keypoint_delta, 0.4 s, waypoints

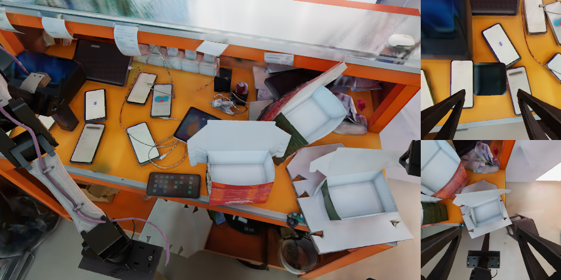R 457 494 270, 9 88 47, 98 1 -21, 90. L -542 677 589, 19 88 44, 96 -6 -29, 84. Camera 812, 0 83 56, 100 0 0

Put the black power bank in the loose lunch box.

L504513515488504505496496501
